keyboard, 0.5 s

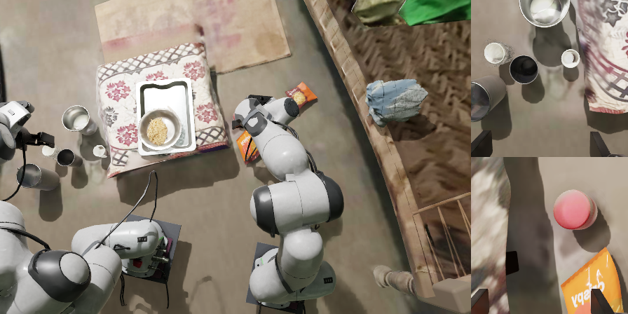R 32 1320 407, -45 89 8, 89 44 10, 88. L -655 1050 256, 0 100 -1, 99 0 10, 88. Camera 1461, 0 98 21, 100 0 0

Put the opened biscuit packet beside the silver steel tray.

R> d55 f29 w1 i3 e1 l7
